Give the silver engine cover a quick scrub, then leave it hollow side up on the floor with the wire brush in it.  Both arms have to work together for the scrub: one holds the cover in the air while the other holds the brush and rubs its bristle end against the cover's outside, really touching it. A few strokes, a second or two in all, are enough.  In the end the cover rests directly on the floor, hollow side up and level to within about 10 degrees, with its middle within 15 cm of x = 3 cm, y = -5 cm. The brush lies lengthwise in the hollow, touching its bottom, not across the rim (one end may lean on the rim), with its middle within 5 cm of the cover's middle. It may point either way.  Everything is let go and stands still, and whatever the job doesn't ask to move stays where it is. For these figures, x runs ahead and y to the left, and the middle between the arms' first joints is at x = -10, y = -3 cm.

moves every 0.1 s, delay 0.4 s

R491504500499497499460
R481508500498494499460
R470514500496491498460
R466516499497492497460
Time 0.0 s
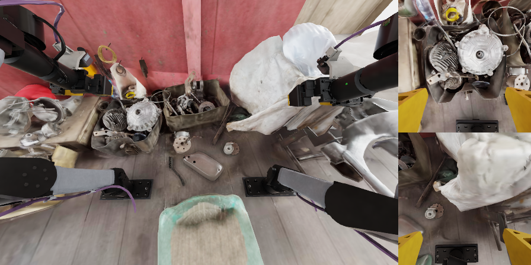C557 R584568324498586551600501503093 L406570339498589546600501503093

R472513500498495497463
R473512502499497497483
R472513504499497497500
R467516504499495497500
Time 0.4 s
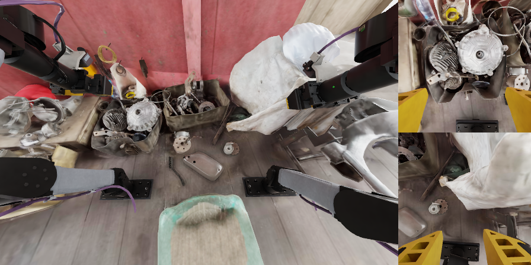C557 R575571324492588546599501515035 L406570339498589546600501503093

R467518505498495497500
R467518507498495496500
R466519508498495496500
R465520508498494497500
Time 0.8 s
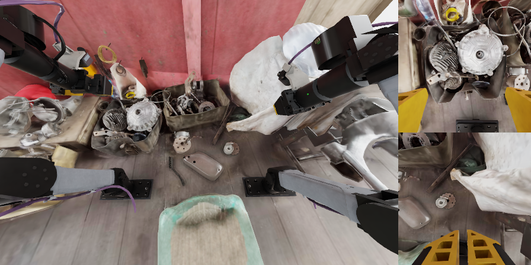C557 R563576322489591541596499528005 L406570339498589546600501503093

R465521507498494497500
R465521507498494497500
R463522507498493497500
R463522507498492497500
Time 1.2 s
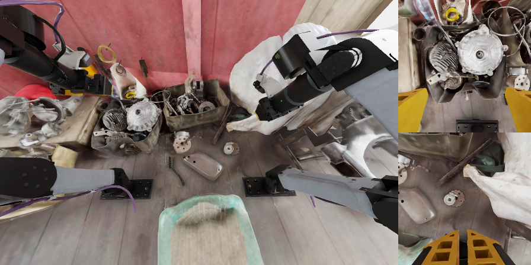C557 R551583322487593534591497541005 L406570339498589546600501503093

R463523507498492498500
R463524506498492498500
R462526505498491498500
R461526504497490498500
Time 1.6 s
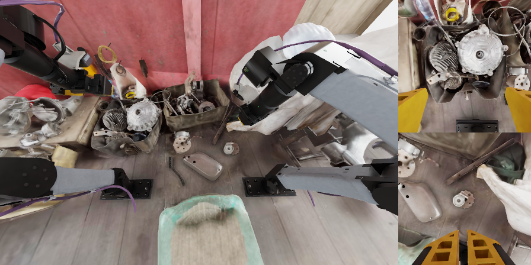C557 R537591322487596526585497553005 L406570339498589546600501503093

R462528503497489498500
R462528503496488498500
R461528502496487499500
R461529502496486499500
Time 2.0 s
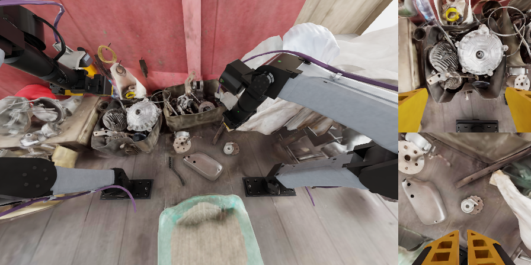C557 R526599323488597521578496563005 L406570339498589546600501503093

R460528501496485500500
R460527501496485501500
R460527502496485502500
R461529503495484502500
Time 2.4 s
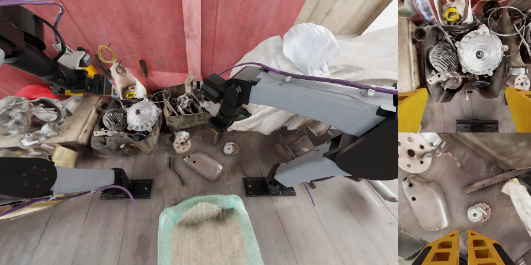C557 R516609324491599515570496571005 L406570339498589546600501503093

R463530502495484502500
R468531501495485501500
R473529500496487502500
R477524500497489502500
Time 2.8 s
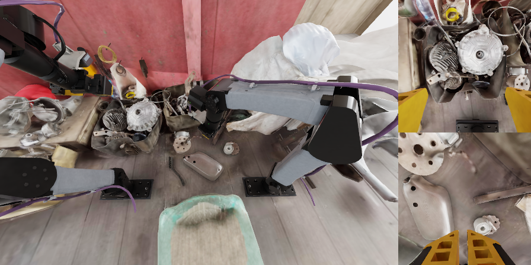C557 R508619324492599509562498579005 L406570339498589546600501503093

R480520500498491502500
R484515499498493502500
R486513499498494502500
R489511498498496502500
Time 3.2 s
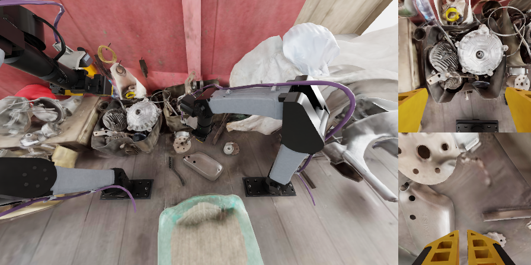C557 R501630325493600503552501585005 L406570339498589546600501503093

R491511498498497502500
R492512497498497501500
R494514496498497501500
R496516494497497500500
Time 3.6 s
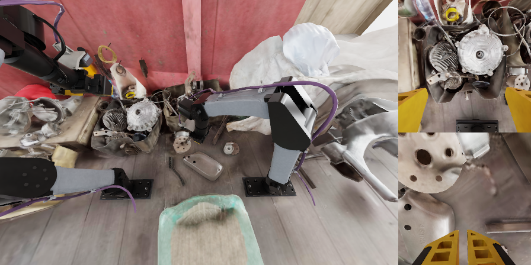C557 R498635325493600503548501588005 L406570339498589546600501503093

R498516493497497499500
R499514492496497499500
R500512492496497499500
R500510492496498499500
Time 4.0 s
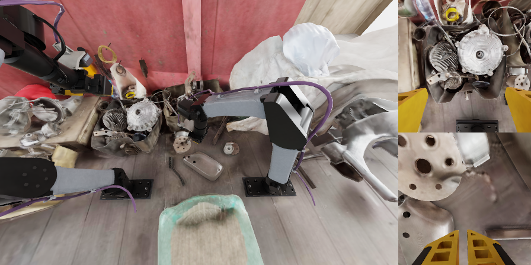C557 R496636327490599504548501588005 L406570339498589546600501503093

R501509492496498498500
R501509492496498498500
R501509492496498498500
R501509492496498498500
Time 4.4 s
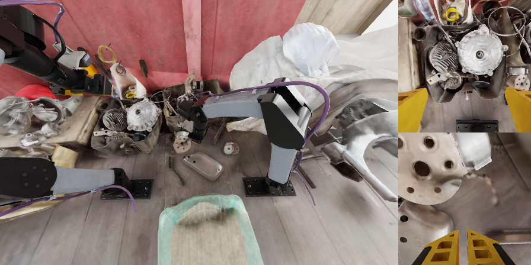C557 R496638327490599504547501588005 L406570339498589546600501503093

R501508492496498498500
R501508492496498498500
R501508492496498498500
R501508492496498498500
R501508492496498498500
R501506492497498499500
R501503494
R501501496
R502501497
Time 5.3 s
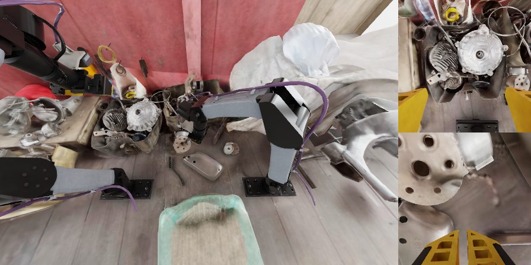C557 R496639327490599503547502588005 L406570339498589546600501503093

R502501497
R502501497
R502501498
R502500498
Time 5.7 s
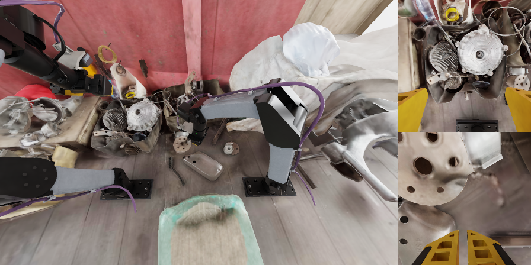C557 R495640325490600501546503589005 L406570339498589546600501503093

hold
hold
hold
hold
R496505501
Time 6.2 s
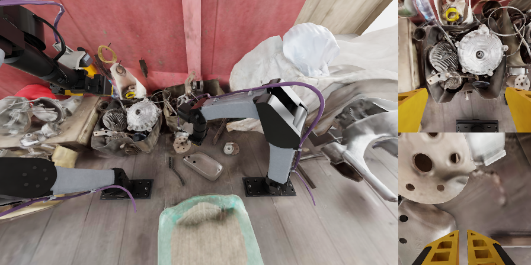C557 R496640325491600501546504589005 L406570339498589546600501503093

R492511501502499502500
R491519500
R491526500
R493528500
R494528499
R498519496
R500510494502502502500
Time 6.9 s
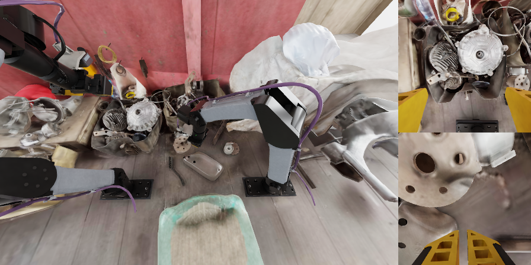C557 R495643324490600501545504589005 L406570339498589546600501503093

R501502493502502502500
R501495493503503503500
R502492490503503503500
R504491487502503502500
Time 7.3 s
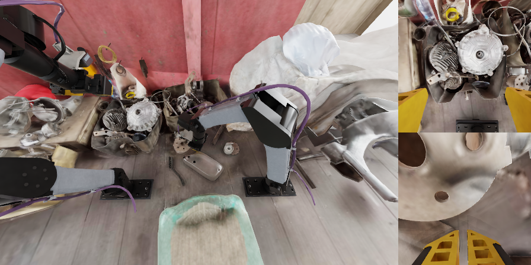C557 R496652321492600500543504590005 L406570339498589546600501503093

R505492487502504501500
R506494488502504501500
R507495487502504500500
R508496487502504500500
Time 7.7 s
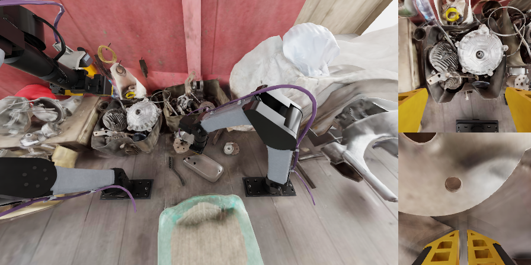C557 R496652318489599501542503591005 L406570339498589546600501503093

R510489489500504498500
R511482490499504496500
R507472490502500494500
R503461488505495494500
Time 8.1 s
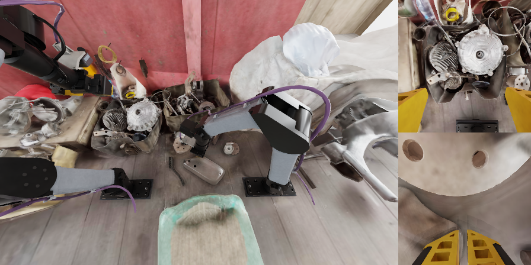C557 R497651314488599502542503591005 L406570339498589546600501503093

R489459484508491497540
R482462484511491499540
R487472490510494499540
R490480492509496498540
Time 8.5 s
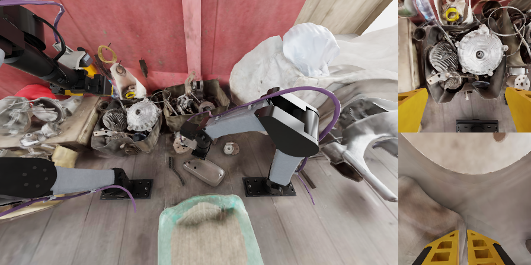C557 R499649310491600501540503592005 L406570339498589546600501503093

R490484496509497499532
R488485497509498500512
R487487497508498500500
R491490501507500500500
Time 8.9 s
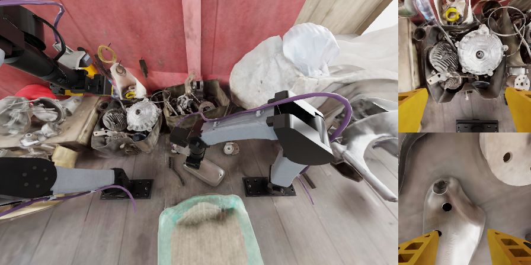C557 R493642301491600504527498596064 L406570339498589546600501503093

R493492504506502499500
R494495504506502499500
R493496503506502499500
R493497502506502499500
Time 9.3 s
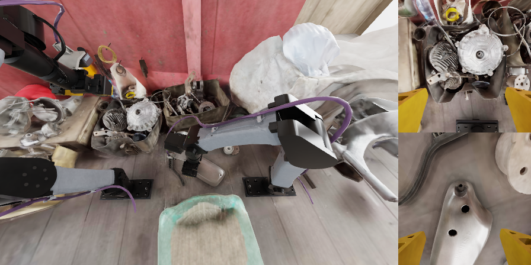C557 R490640297490599507520495598086 L406570339498589546600501503093

R492497502506502499500
R492497504506502500500
R493496507505503500500
R495495509505504500500
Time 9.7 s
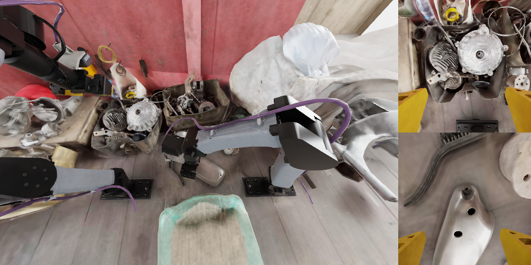C557 R488640295490599509517493598086 L406570339498589546600501503093

R495495510505504500500
R495495510505504500500
R495495510505504500500
R496495510505504500500
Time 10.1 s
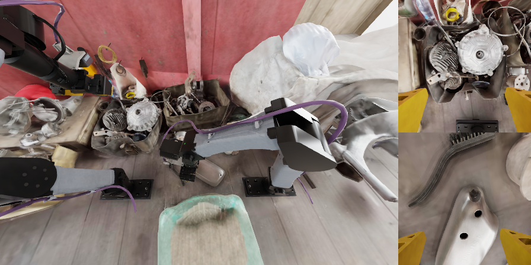C557 R488640293490599509515492599086 L406570339498589546600501503093

R496496509505504500500
R496496509505504500500
R496495509504504500500
R496495509504504500500
R496496509504504500500
R496496509504504500500
R496495509504504500500
R496495509504504500500
R496495509504504500500
R496495509504504500500
R496495509504504500500
R498497508504504500500
R501499506503503499500
R503500504502502498500
R502500502
R502500502
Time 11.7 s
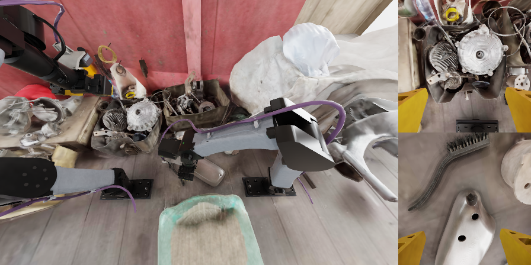C557 R486639294489599512517490598086 L406570339498589546600501503093

R502500501
R502500501
R502500501
R500501503501501500500
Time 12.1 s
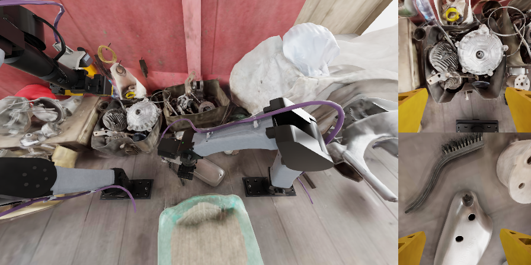C557 R486639295489599513518489598086 L406570339498589546600501503093

R497503504501501501500
R495504505
R493505507501501503500
R493503507501501503500
R491502507502500504500
R489504508502500505500
R488506509502500506500
R489505509502500505500
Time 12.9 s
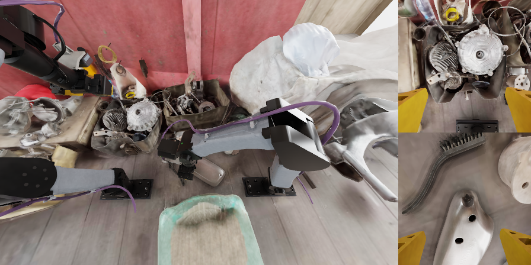C557 R486640295491599513518488598086 L406570339498589546600501503093

R491506509502500505500
R494509509502500504500
R495510510502500503500
R498513509
